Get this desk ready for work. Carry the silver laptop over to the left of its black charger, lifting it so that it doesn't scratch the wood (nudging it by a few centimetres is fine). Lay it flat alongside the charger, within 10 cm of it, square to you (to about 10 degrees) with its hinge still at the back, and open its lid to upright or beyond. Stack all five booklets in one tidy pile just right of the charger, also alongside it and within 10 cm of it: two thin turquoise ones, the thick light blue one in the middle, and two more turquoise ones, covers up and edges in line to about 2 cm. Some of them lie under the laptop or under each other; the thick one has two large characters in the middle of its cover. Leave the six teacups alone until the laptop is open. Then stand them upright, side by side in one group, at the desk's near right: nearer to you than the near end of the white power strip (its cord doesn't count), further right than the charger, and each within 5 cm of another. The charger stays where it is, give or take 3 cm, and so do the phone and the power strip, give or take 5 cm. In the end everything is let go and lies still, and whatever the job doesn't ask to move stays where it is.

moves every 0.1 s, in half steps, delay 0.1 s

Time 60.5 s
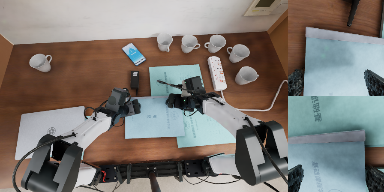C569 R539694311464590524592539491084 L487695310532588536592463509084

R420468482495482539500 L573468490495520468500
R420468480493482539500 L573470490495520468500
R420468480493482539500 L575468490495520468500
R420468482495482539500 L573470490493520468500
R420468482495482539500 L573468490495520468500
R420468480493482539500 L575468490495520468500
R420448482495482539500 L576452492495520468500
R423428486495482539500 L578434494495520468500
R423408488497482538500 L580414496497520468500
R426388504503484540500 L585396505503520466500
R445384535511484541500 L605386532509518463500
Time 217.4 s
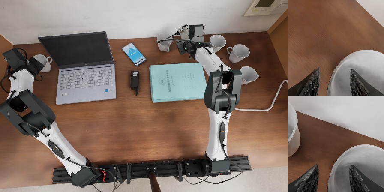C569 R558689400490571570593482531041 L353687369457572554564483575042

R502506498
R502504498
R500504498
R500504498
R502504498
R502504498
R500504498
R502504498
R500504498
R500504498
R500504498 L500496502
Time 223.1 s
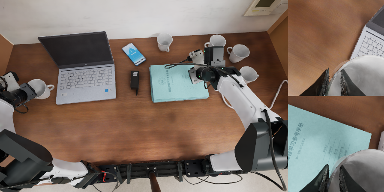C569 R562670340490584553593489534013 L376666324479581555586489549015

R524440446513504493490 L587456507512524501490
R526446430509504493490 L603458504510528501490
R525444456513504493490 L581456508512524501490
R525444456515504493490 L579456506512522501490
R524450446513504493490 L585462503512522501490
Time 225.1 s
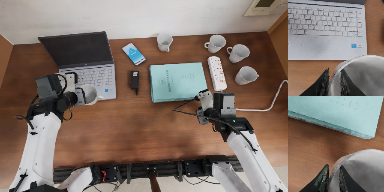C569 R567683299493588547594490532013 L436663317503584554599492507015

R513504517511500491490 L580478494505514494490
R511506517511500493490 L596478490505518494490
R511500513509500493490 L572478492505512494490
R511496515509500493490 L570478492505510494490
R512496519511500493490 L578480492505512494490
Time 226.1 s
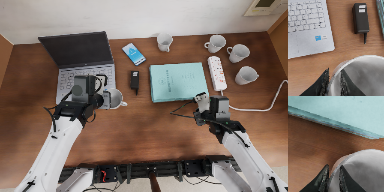C569 R568690300494586550594489531013 L465663313513586549599493487015

R510496503504500494490 L572474498505512492490
R512496503504500494490 L570474500503510490490
R512496503504500494490 L580472502503512490490
R512496503504500494490 L596468502503514490490
R512496503504500494490 L577464506505510490490
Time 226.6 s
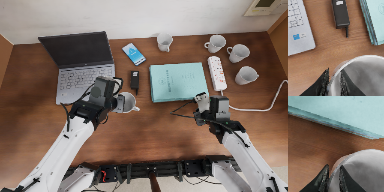C569 R568690300494586550594489531013 L480665309518587545597492476015

R512496503504500494490 L575464506505510490490
R512496503504500494490 L581466506505512490490
R512496503504500494490 L598466502503516490490
R512496503504500494490 L579466504503512488490
R512496503504500494490 L579466504503510488490
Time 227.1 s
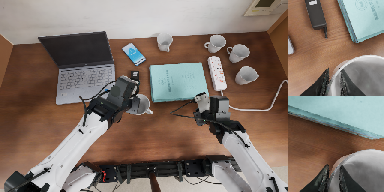C569 R568690300494586550594489531013 L494665308522588541594492467015

R512496503504500494490 L586466501503512488490
R512496503504500494490 L602466498503516488490
R512496503504500494490 L580468500503512488490
R512496503504500494490 L566492501501510488490
R512496503504500494490 L562514503501508488490
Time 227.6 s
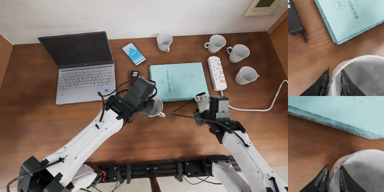C569 R568690300494586550594488532013 L506665306525589538591491460015

R512496503504500494490 L564526503503510488490
R512496503504500494490 L546548496501508490490
R512496503504502494490 L523562492498504494490
R512496503504502494490 L511564491496502496490
R512496503504500494490 L511546493498502494490
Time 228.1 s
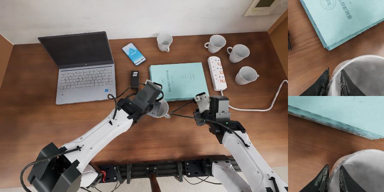C569 R568690300494586550594488532013 L512677307528588539590490457015

R512496503504502494490 L514532495499502492490
R510496503504502494490 L516524495499502492490
R512496503504502494490 L516522495497502492490
R512496503504502494490 L514518495498502494490
R512496503504500494490 L516512495499504492490
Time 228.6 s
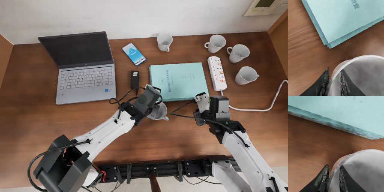C569 R568690300494586550594488532013 L512684307528588538590490457015

R512496503504502494490 L516510497499504492490
R512496503504502494490 L516510495499504492490
R512496503504502494490 L516512495499502492490
R512496503504502494490 L516512495499502492490
R512496503504502494490 L516506495498504494490
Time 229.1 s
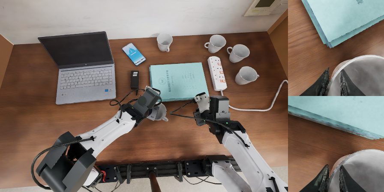C569 R568690300494586550594488532013 L512688307528588539590490457015

R512496503504502494490 L516500495498504494490
R512496503504502494490 L516494497499504492490
R512494503504502494490 L516492497499504492490
R512496503504502494490 L516492497499504492490
R512496503504502494490 L516492497499504492490
R512496503504502494490 L516492497500502494490
R512496503504502494490 L512494497500502494490
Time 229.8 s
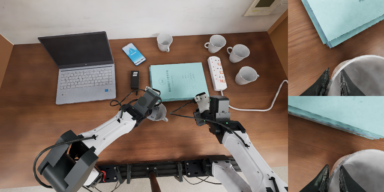C569 R568690300494586550594488532013 L513688307529588539590490457015

R512496503504502494490 L510494497
R512494503504502494490 L506496500
R512496503504502494490
R512496503504502494490
R512496503504502494490
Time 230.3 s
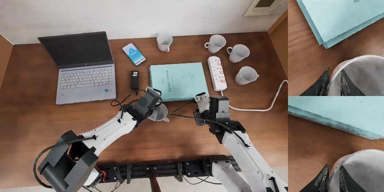C569 R568690300494586550594488532013 L514688306531587538589488456015

R512496503504502494490
R512494503504502494530 L500500500500500500528
R512492503504502494530 L500502500500500500528
R512488505504502494519 L496498498500500500518
R511482507505500494500 L494496495
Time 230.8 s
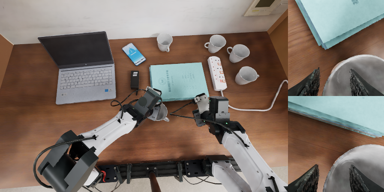C569 R568691299494587549594489532041 L514688306532587538589487457042

R510466499506500496500 L485472485
R511448491508500495500 L474448474
R504416504512498495500 L462414475504494502500
R496388526518498495500 L456394481508490501500
R485388563524494496500 L447402494512484503500
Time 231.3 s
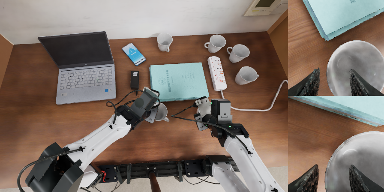C569 R568686294494589545594490533041 L509678300530588536590487458042

R477402584524494498500 L447410510516480503500
R473420588520494498500 L439420515518478503500
R482434572518498499500 L447440518514482505500
R480442576518498499500 L435456519514480505500
R475446586518498499500 L421472514513480507500
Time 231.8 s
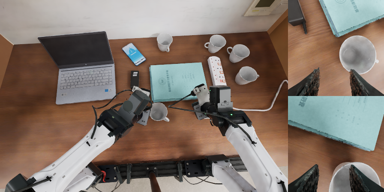C569 R563677306491586549592489537041 L501665299527585545593489464042

R468448599518496501500 L402480510513478507500
R478450578518498501500 L418496501507484509500
R476454578518498501500 L417504497505486514500
R471456587518496501500 L411508495505486514500
R464458599518494501500 L397506494507484513500
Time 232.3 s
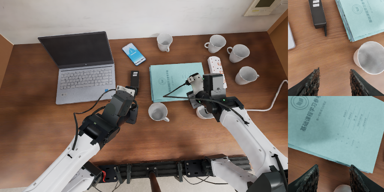C569 R557676320488584552591488540041 L486662300522582554597491476042

R472458578516496501500 L419502496507488513500
R470458579518496501500 L421504494505488514500
R467454589518496501500 L413508491503488514500
R462456601518494501500 L401508490503486514500
R470458581516496501500 L427506490503492512500
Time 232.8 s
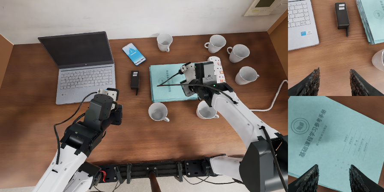C569 R551676335486583554589487543041 L469660301512578561599495488042

R468458579518496503500 L431508490503492510500
R465456587518496503500 L423510486501492510500
R458456600518494503500 L411508485503488510500
R466458579516494501500 L435506487501496508500
R466460579516494503500 L439510487499496508500
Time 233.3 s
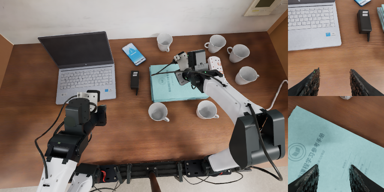C569 R546677348484581556588486545041 L454659300503575567600498498042

R461458587518492503500 L433510487499496508500
R454460600518490503500 L422510484501492508500
R460464577516492503500 L445508486500498506500
R462464577516490503500 L461508489500502506500
R459464584518490503500 L465508493500502504500
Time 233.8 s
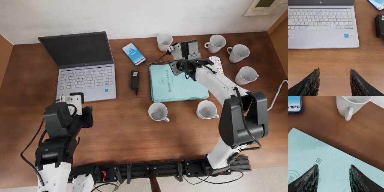C569 R541677362481579559587486547041 L441659299496573568600500506042

R452466596518488503500 L459506493500498504500
R460468573516490501500 L469506494
R460468571514490501500 L486508495
R462466573516490501500 L496508496498504502500
R462466573516490503500 L496508496
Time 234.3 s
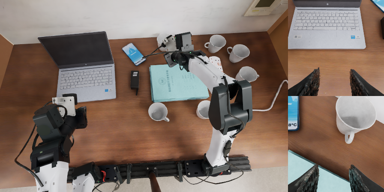C569 R535678376478575562586485550041 L436658298494572569600501508042

R465474561512490501500 L494510496
R470472549512490501500 L494510496
R471468544512492501500 L496508496
R475466538512492501500 L498506498
R475464536512494501500 L498504498
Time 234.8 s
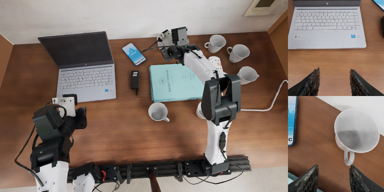C569 R531680384475574563584485552041 L436659298494572569600501507042

R476466532510494499500
R478468530510494499500
R478468530510494499500
R480468530510494499500
R482466526510494501500
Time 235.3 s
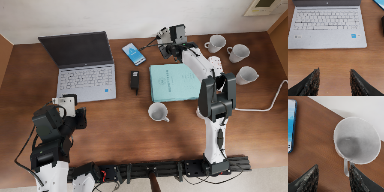C569 R530681388474574563584484552041 L436659298494572569600502507042

R484466519510494501500
R485466515510494499500
R485464517510496499500
R485464517510496499500
R487466515510496499500
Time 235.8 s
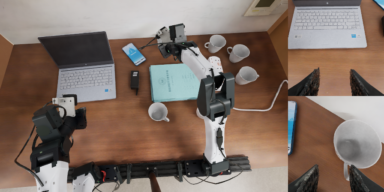C569 R529680389474573563583484553041 L436659298494572569600502507042

R491472511508496499500
R495484506
R498488504
R498494502
hold
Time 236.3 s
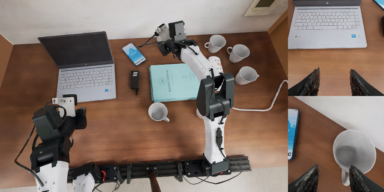C569 R528677391473571565582482554041 L436659298494572569600502507042

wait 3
R495520514
R492538525
R492544521
R492548521
R490534523
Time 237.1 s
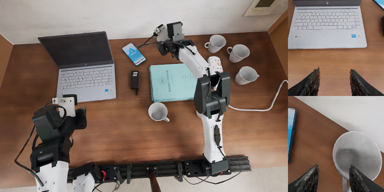C569 R526683394473571564582482554041 L436659298494572569600502507042

R490524525
R494522521
R495524516
R497522512
R499522510
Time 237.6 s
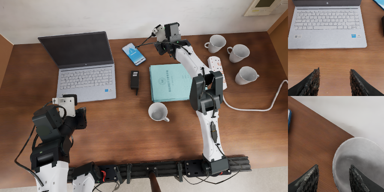C569 R525686399472570566582482554041 L436659298494572569600502507042

R497520510
R497522510
R499522508
R500520504
R502518500
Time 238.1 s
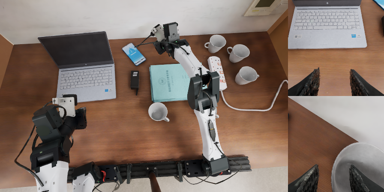C569 R524687401472570566582481554041 L436659298494572569600502507042

R502518498
R502518498
R504516498
R504518498
R504516496
R504516496
R504516496
R504514496
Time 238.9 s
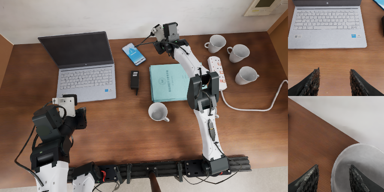C569 R523688401472570566582482554041 L436659298494572569600502507042

R504514496
R502512498
R502508498
R502506498
hold
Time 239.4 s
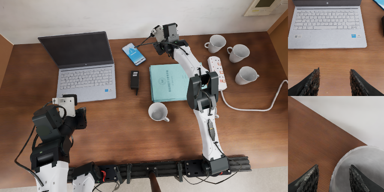C569 R524689401472571565582482554041 L436659298494572569600502507042

hold
hold
R500500498500500500464
R500500498500500500464
R500498500500500500486
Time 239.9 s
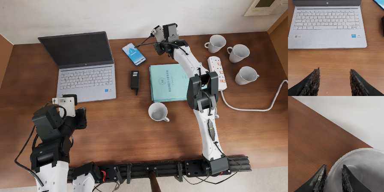C569 R525689401474570566583481553013 L436659298494572569600502507042

R494504496498498502493
R494504496498498502493
R496504496498498502493
R496504496
R494504496
R496504496
R496504496
R496504496
R496504496
R496504496
R496504496
R497476492
R499448486
R502414480
R504380478
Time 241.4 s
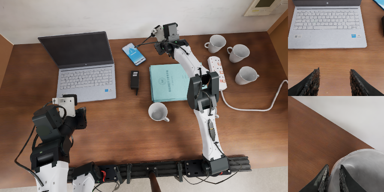C569 R525689398474574562582483555013 L436659298494572569600502507042

R511358461508496501490
R508358479518496503490
R511336465522494502490
R509344485526494502490
R508356501528496502490
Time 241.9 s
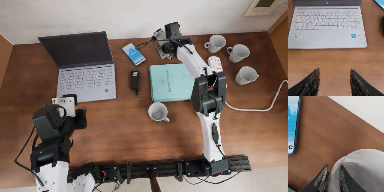C569 R526684387472579554581489558013 L436659298494572569600501507042

R511370485526494500490
R519384456522490496490
R521380438522488496490
R514370469528488498490
R512368469528488498490
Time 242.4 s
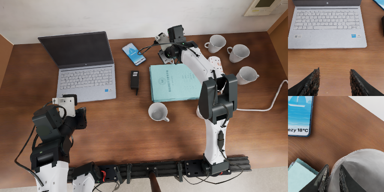C569 R528680376470581550578490562013 L436659298494572569600501507042

R515378459526486498490
R519390438522486496490
R513394465526488498490
R513394467526488498490
R515400457526486498490
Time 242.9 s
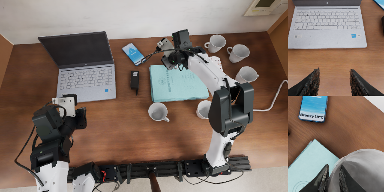C569 R530675363468582548574490567013 L436659298494572569600501507042

R519406436522484496490
R513406463524488498490
R513408465524488498490
R516418453522486496490
R521426434520484496490
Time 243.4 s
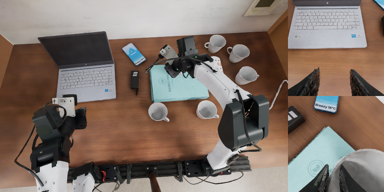C569 R532672349466583544569490572013 L436659298494572569600501507042

R515422461522488498490
R515424461522488498490
R516430453520488496490
R521436434518486495490
R515432461522488498490
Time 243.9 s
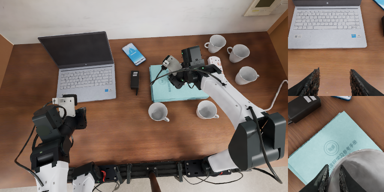C569 R535671334465585539564491577013 L436659298494572569600501507042

R513434461522486498490
R514440449520486496490
R519444432518484497490
R513442461520488498490
R511442461520486498490
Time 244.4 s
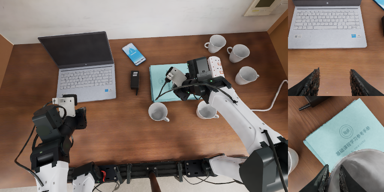C569 R538668320463586536558491581013 L436659298494572569600501507042

R514450451518486497490
R516454430516484497490
R511450461520486498490
R511452461520486498490
R512460451518484497490
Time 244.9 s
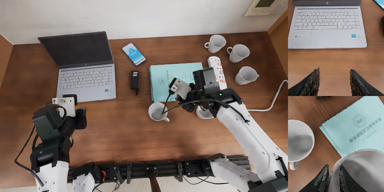C569 R541667308462587532553492584013 L436659298494572569600501507042

R516464430516484497490
R509458461520486498490
R504486476520488500490
R505520482516488499490
R506536475514490499490
